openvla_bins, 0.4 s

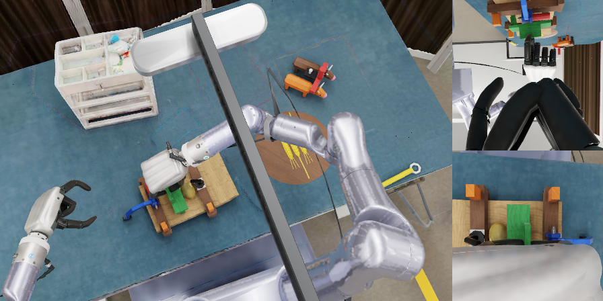R -145 102 1210, 12 63 77, -91 38 -17, 7, tips -11 100 105, -30 105 137, -31 74 86, -43 74 67, -58 71 57. L -308 121 1095, 90 -14 41, -28 -91 31, 62, tips 25 86 129, 45 134 145, 34 77 77, 47 83 63, 62 81 51. Camera 1262, 0 -35 -94

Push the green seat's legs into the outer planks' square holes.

129 130 132 128 128 128 0 128 128 128 128 128 128 128 128 128 128 128 128 128 128 128 128 128 128 128 128 128 183 128 128 128 128 128 128 128 128 128 128 128 128 128 128 128
